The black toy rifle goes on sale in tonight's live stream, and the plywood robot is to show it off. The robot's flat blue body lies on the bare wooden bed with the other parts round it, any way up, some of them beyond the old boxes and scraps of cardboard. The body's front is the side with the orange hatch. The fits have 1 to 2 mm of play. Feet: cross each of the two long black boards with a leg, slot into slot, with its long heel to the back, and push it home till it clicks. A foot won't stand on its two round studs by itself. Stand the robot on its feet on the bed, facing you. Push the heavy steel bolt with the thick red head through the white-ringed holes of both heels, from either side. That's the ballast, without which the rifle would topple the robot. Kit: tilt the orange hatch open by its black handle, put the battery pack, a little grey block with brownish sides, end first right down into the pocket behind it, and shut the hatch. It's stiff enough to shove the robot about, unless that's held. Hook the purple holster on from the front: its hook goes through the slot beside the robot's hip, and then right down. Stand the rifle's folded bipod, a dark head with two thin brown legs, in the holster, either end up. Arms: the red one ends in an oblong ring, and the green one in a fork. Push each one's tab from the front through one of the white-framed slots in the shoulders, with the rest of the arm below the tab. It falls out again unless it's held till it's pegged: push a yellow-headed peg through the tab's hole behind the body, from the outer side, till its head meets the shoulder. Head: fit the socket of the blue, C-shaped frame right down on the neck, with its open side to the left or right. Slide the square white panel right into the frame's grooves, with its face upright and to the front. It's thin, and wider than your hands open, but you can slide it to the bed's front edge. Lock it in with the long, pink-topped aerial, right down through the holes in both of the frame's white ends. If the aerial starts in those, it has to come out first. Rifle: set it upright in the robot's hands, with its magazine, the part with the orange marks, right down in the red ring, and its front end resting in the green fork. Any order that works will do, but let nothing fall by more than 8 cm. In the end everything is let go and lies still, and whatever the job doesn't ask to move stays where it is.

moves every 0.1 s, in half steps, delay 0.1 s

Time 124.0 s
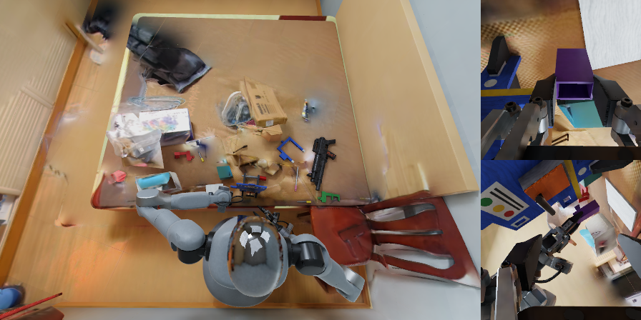C571 R526828280426507567470585458074e621751191 L483834306501596527401497515034e392745275

L549484502
L524492524
Re506502511 L504496526
Re506502511 L504496511
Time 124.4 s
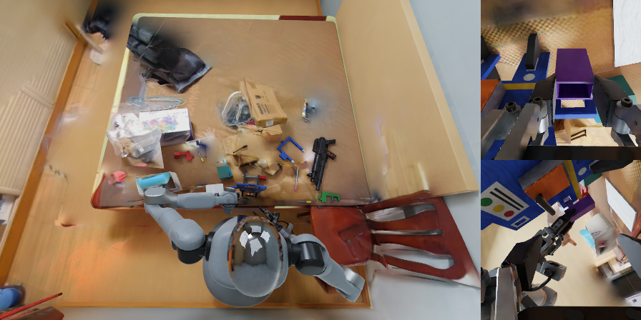C571 R526828280426507567470585458074e621751191 L492831306504596528401500516034e398750278

L504498500
L504498502
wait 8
L500500500497494501490
L500500500497488503490
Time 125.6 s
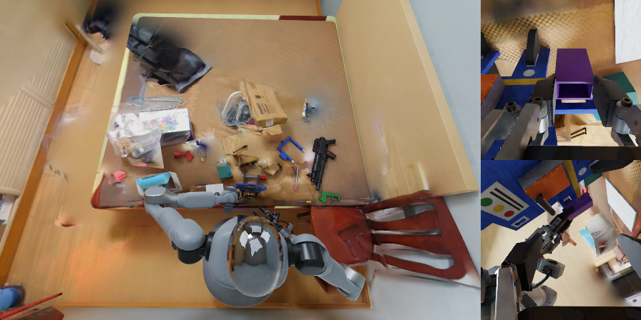C571 R526828280426507567470585458074e622751192 L492831307504596528401500515034e398750279

L499500506499490502490
L499502506e505484522
L499502508e501476527
L497500512
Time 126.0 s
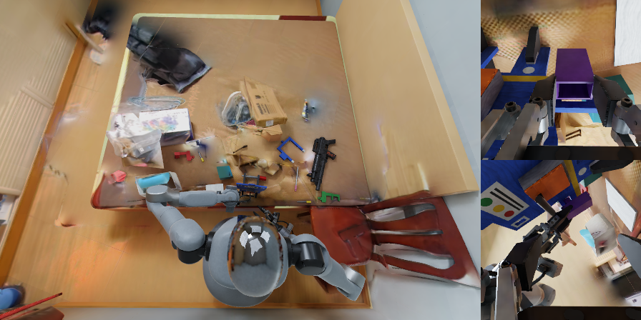C571 R526828280426507567470585458074e622751192 L493831308503596527401500510034e400749281

L498502510
L499502508
L500502511e505480524
L501500512e505476528
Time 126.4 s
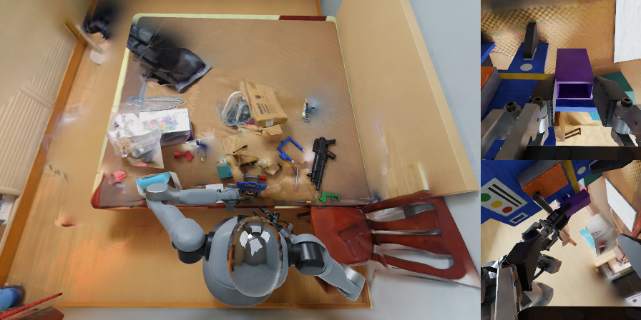C571 R526828280426507567470585458074e622751192 L493831310502596527401500510034e400747284

L500500511
L498506504
L497510501
L498512499e504486515
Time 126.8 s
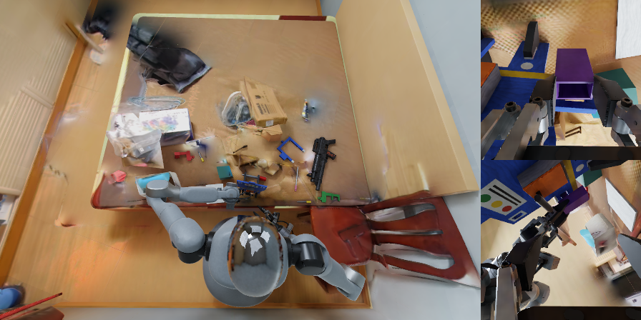C571 R526828280426507567470585458074e622751192 L493831311502596527401500510034e401744287

L499514497e504484519
L499516497
L500500500
L500500500500500500490
